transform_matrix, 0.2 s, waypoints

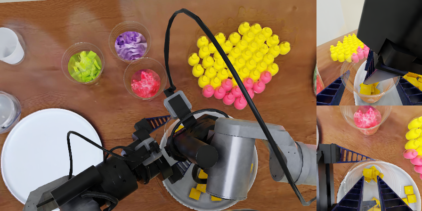R 289 -60 75, 33 23 -92, 48 -88 -5, 29. L 284 -64 71, 48 -86 -20, -87 -48 0, 88. Camera 174 5 1003, 19 -1 -98, -8 -100 0
right matrix: 0.815 0.479 0.326 0.289 0.424 -0.877 0.229 -0.060 0.395 -0.048 -0.917 0.075; gripper: 0.029
left matrix: 0.095 -0.875 0.475 0.284 -0.178 -0.485 -0.856 -0.064 0.979 -0.003 -0.202 0.071; gripper: 0.088

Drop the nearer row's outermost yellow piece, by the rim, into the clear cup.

right matrix: 0.815 0.479 0.326 0.288 0.426 -0.877 0.223 -0.077 0.393 -0.043 -0.919 0.119
left matrix: 0.102 -0.869 0.484 0.284 -0.183 -0.494 -0.850 -0.065 0.978 -0.002 -0.209 0.071; gripper: 0.081
